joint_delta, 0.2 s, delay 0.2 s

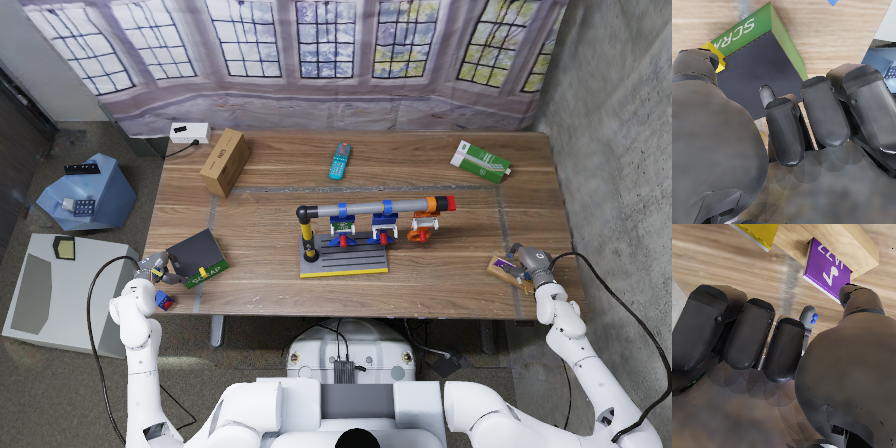R joints -117 -71 32 -109 -8 -11 2, 439 -488 86, 21 17 -96, -81 58 -7, 27, tips -52 -142 238, -50 -179 238, -21 -141 139, -5 -146 136, 10 -155 126. L joints 89 41 -41 -119 32 14 -54, 388 520 152, -2 -22 -98, 76 64 -16, 49, tips -51 134 230, -51 195 230, -19 148 133, 3 148 132, 18 157 122. Camera -38 34 1387, 43 1 -90, -1 -100 -2

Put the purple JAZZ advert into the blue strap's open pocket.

R584500404542485519491473t507488495i506514494 L500500500500500500500499i500500500
